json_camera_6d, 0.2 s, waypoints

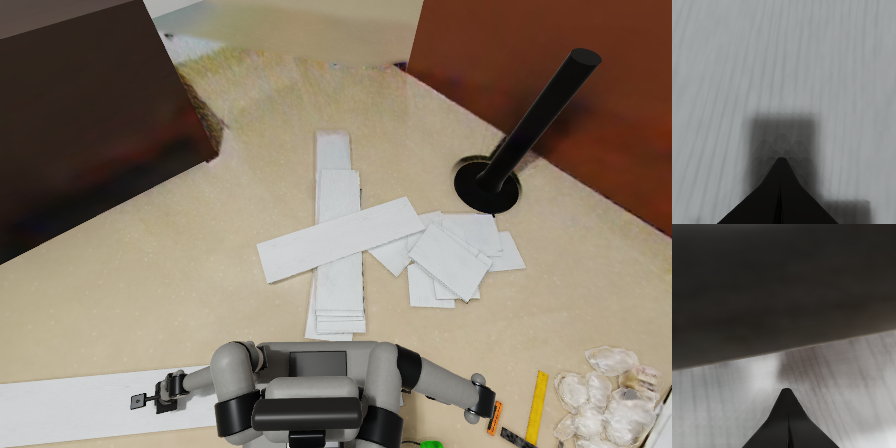R 199 593 1161, -79 17 59, 17 -86 48, 0. L -656 659 1109, -61 51 60, -24 -85 48, 0. Camera 1331, 2 -49 -87
{"right": {"position": [0.199, 0.593, 1.161], "rotation": [-0.589, -0.484, -0.647, 0.172, -0.858, 0.485], "gripper": 0.000}, "left": {"position": [-0.656, 0.659, 1.109], "rotation": [-0.756, -0.144, -0.638, -0.241, -0.845, 0.477], "gripper": 0.000}}

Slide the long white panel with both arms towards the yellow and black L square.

{"right": {"position": [0.198, 0.595, 1.163], "rotation": [-0.589, -0.481, -0.649, 0.165, -0.858, 0.486], "gripper": 0.000}, "left": {"position": [-0.662, 0.658, 1.108], "rotation": [-0.747, -0.150, -0.648, -0.242, -0.846, 0.475], "gripper": 0.000}}
